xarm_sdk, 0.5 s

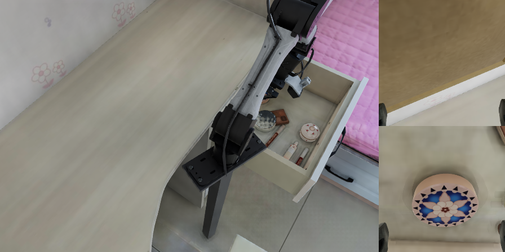R 180 -650 94, 22 13 -97, -48 88 1, 97. L 278 251 545, 85 0 -53, -1 -100 -1, 98. Camera -240 -36 946, 44 -30 -85, -56 -83 0
right.set_servo_cartesian([180.4, -650.4, 93.7, 179.4, 15.2, -151.4])
right.set_gripper_position(844)
left.set_servo_cartesian([277.6, 250.5, 545.2, -178.6, -57.9, -1.7])
left.set_gripper_position(850)

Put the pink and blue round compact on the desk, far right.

right.set_servo_cartesian([190.5, -641.2, 52.7, 179.1, 14.8, -151.6])
right.set_gripper_position(850)
left.set_servo_cartesian([277.6, 250.6, 545.4, -178.6, -57.9, -1.7])
